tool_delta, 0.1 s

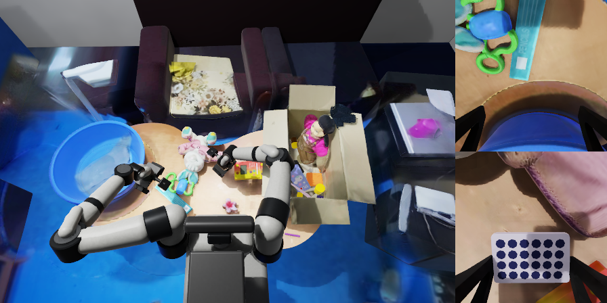R -41 1222 528, -18 97 14, 65 1 76, 68. L -349 1069 398, 0 100 1, -48 1 -88, 89. Camera 1271, -1 89 46, 100 1 0

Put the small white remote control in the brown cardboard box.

R500500457498500501459 L500500500500500500500
